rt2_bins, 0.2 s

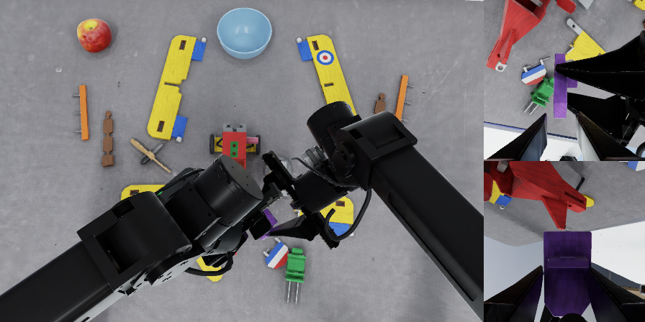R 252 -43 157, -35 68 -64, -75 -61 -24, 37. L 232 -20 203, 15 -42 -89, 49 -75 44, 24. Camera 145 -8 766, 32 0 -95, 1 -100 0

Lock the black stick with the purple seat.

0 128 128 128 128 128 128 186 130 125 122 129 128 128 190
